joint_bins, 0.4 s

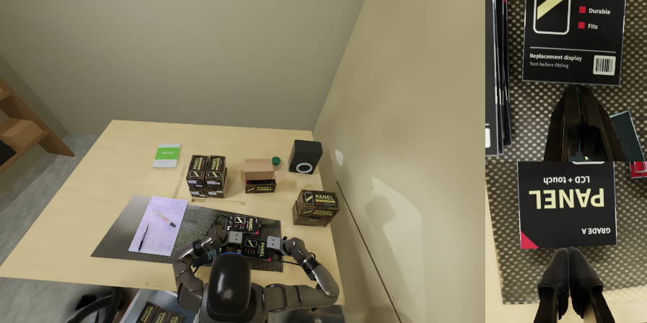R joints -16 -87 14 -28 31 31 59, 204 -175 36, 7 49 -87, 98 -17 -2, 0. L joints -55 38 -44 -22 3 64 -74, 228 10 32, -7 -50 -87, -99 10 2, 0. Camera -72 -17 1042, 64 0 -77, 2 -100 2

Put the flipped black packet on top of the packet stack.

43 167 173 151 104 162 159 0 114 151 136 156 107 102 123 0
